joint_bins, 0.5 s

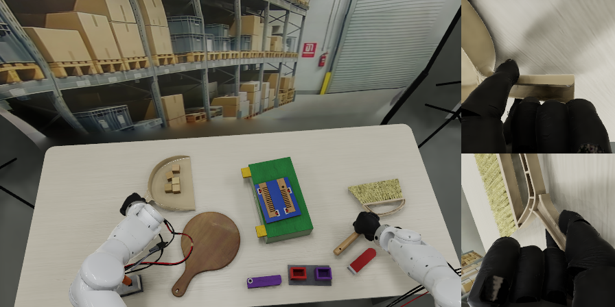R joints -27 -26 -25 -63 -73 -2 -26, 469 -478 21, 12 -23 -97, -80 -60 5, 13, tips 19 -125 199, 18 -149 192, -3 -123 128, 10 -123 116, 29 -121 107. L joints 12 -56 41 -58 -78 31 30, 594 365 46, 43 -37 -82, 32 92 -24, 17, tips 6 133 216, -3 157 202, -14 122 126, 0 125 114, 14 123 106. Camera 61 51 1369, 49 -2 -87, -7 -100 -1

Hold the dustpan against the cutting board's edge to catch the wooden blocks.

123 122 128 136 130 131 125 0 128 128 128 128 128 128 128 128 128 128 128 128 128 128 128 128 128 128 128 128 128 128 0 128 128 128 128 128 128 128 128 128 128 128 128 128 128 128
